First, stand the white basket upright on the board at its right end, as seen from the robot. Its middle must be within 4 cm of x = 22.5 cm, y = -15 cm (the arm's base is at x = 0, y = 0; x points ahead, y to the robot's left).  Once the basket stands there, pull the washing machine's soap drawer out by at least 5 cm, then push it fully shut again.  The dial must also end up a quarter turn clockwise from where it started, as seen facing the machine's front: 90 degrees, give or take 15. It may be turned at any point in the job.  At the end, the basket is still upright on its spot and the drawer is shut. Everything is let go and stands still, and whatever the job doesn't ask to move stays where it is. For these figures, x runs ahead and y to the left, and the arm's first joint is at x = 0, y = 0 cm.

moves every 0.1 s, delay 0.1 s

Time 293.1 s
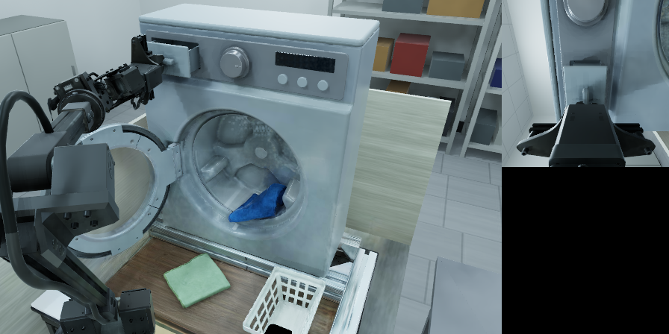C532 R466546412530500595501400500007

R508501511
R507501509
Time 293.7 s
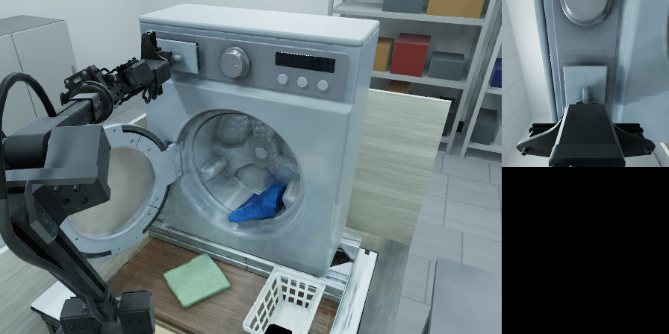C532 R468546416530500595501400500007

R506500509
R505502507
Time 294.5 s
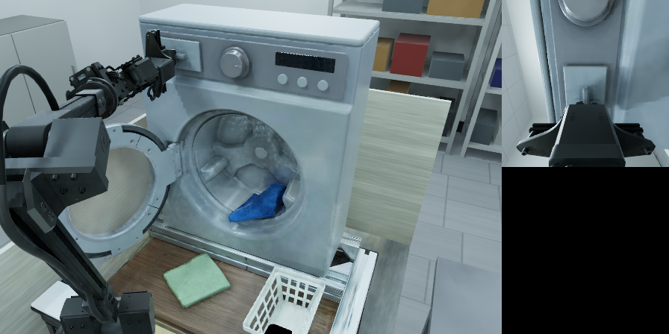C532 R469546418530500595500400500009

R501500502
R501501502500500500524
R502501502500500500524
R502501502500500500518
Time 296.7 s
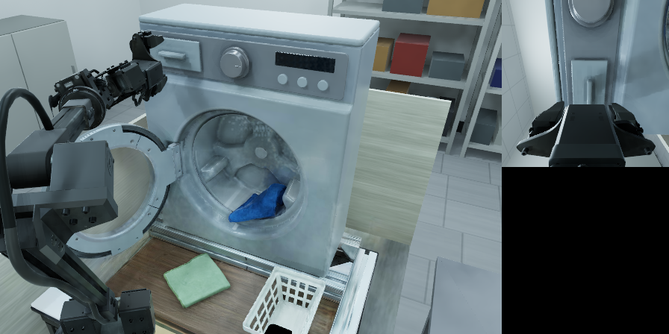C532 R466545411530498595500400498054

R499503498
R498503498
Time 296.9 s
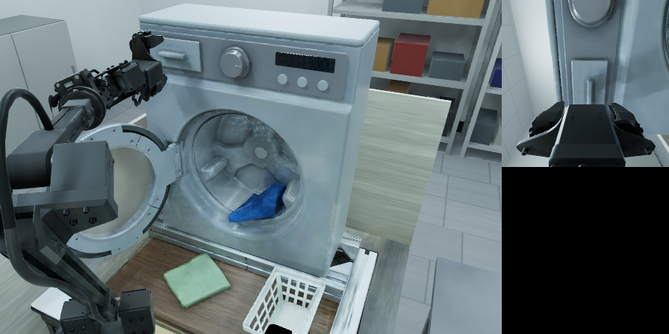C532 R465545411530499595500400499054

R498502498
hold
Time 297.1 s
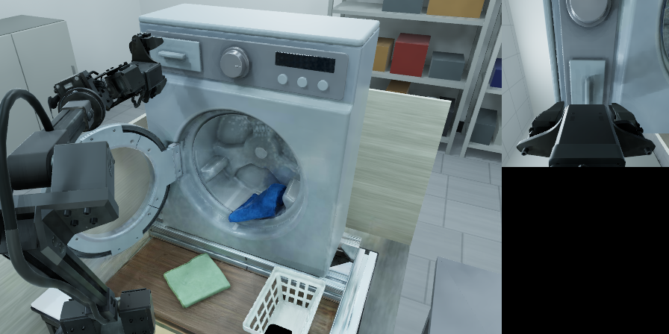C532 R465545411530499595500400499054

hold
hold
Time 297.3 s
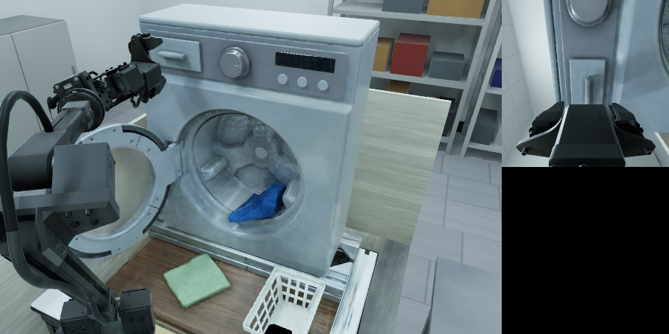C532 R465545411530499595500400499054

hold
hold
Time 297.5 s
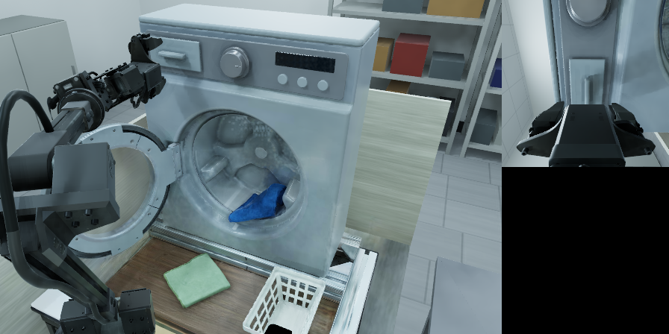C532 R465545410530499595500400499054

hold
hold
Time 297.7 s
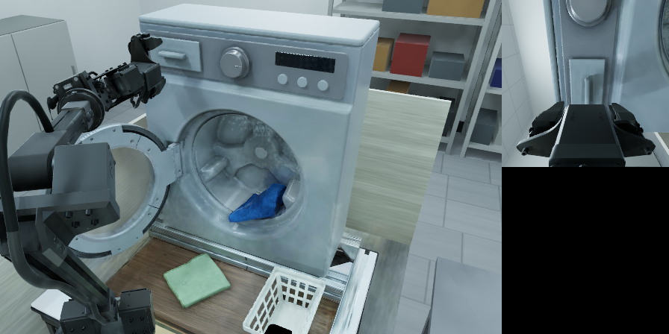C532 R465545410530499595500400499054

hold
hold
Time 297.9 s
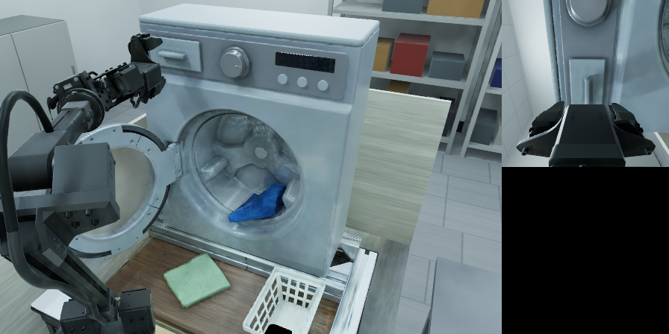C532 R465545410530499595500400499054

hold
hold
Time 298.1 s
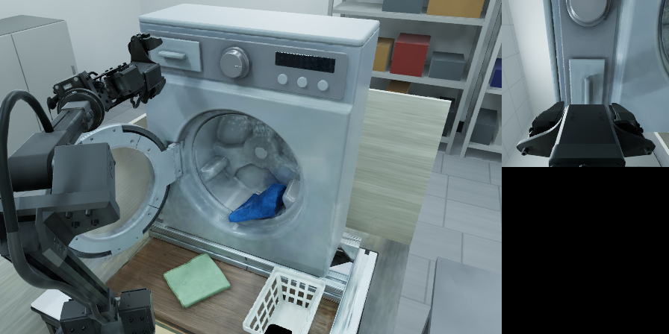C532 R465545410530499595500400499054

hold
hold
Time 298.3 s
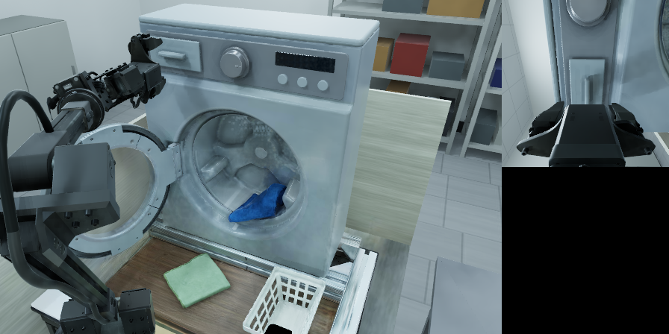C532 R465545410530499595500400499054

done
